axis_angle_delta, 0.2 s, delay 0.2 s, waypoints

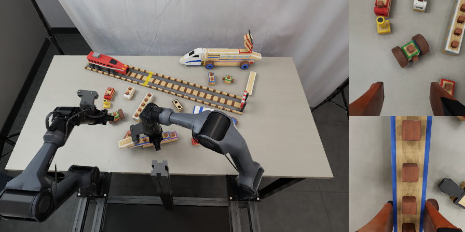R 192 61 48, 4 1 -100, 97 26 4, 31. L 230 277 167, 50 -5 -86, -11 -99 0, 50. Camera -192 -49 903, 50 3 -86, 3 -100 -2

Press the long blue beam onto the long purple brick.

right position: -0.5 -1.0 -2.9; rotation: -0.12 0.99 0.07 2.4; gripper: 1.8
left position: 0.0 0.0 0.0; rotation: -0.13 -0.99 -0.06 0.4; gripper: 5.1
